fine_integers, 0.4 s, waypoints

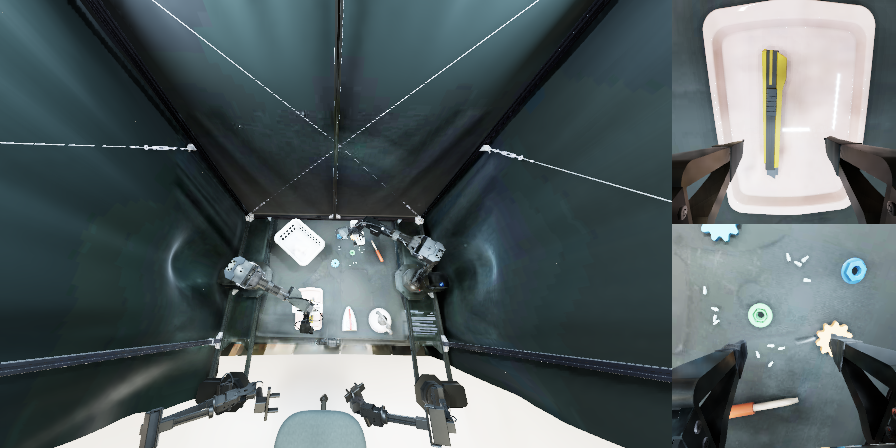R 214 -109 144, -6 24 -97, 97 25 0, 63. L -157 128 60, 1 2 -100, 0 100 2, 63. Camera -241 1 1259, 45 -1 -89, 1 -100 2
21384,-10897,14357,-18043,-23172,-2234,6300,-15670,12767,6018,76,31303,335,6300

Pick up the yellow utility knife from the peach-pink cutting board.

21316,-10685,14488,-17997,-23186,-2271,6300,-16125,12345,6456,365,31431,-21,6300
